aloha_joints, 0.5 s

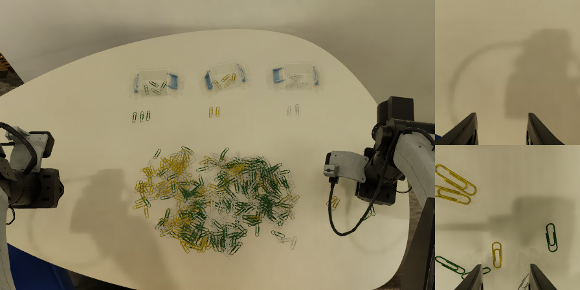R joints -8 100 63 -51 0 -84, 300 -273 33, 3 -1 -100, 97 -25 3, 35. L joints 30 80 62 -56 9 28, 266 349 126, 31 -1 -95, 0 -100 1, 39. Camera 3 -5 853, 44 4 -90, 2 -100 -4
[0.515, 1.393, 1.082, -0.983, 0.158, 0.482, 0.40, -0.137, 1.739, 1.092, -0.890, 0.000, -1.461, 0.35]

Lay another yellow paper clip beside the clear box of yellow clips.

[0.520, 1.374, 1.074, -0.980, 0.164, 0.493, 0.41, -0.131, 1.752, 1.076, -0.902, 0.003, -1.463, 0.35]
